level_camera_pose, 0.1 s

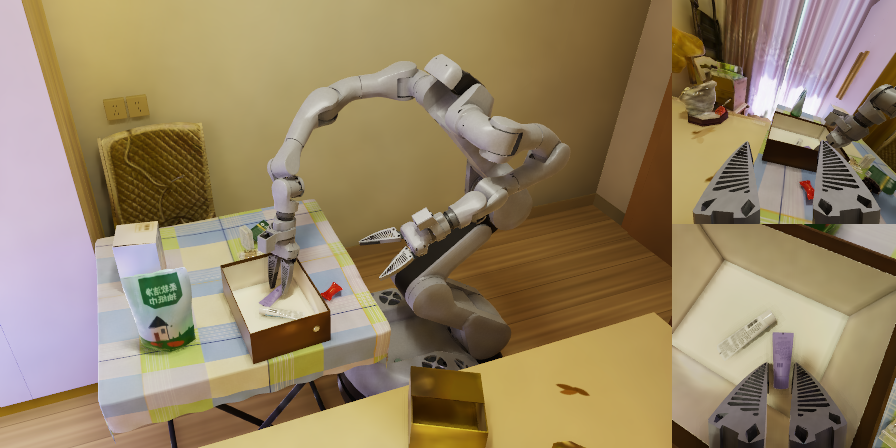R -185 1251 1470, -11 97 -23, -77 6 64, 43. L 104 1049 1352, -89 34 -30, -40 -30 87, 119. Camera 1286, 0 56 83, 100 0 0
R454813618489597477423506564043 L526762588411534470460470587119

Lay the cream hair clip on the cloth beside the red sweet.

R453802619489596475418506557045
